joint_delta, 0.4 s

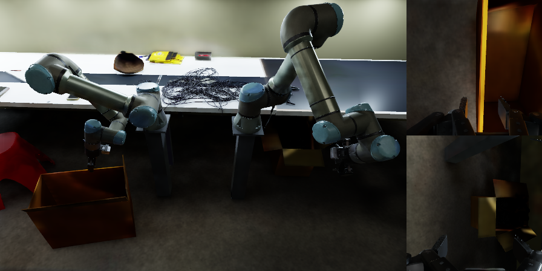R joints -66 -67 104 -92 -76 -70, -292 -609 676, 62 0 -79, 79 0 62, 88. L joints 184 -26 146 -228 -89 -8, -162 605 410, -4 29 -96, -98 -21 -2, 45. Camera -1049 -74 1419, 77 4 -64, 5 -100 0

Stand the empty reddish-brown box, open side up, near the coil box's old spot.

L499530478492500500499
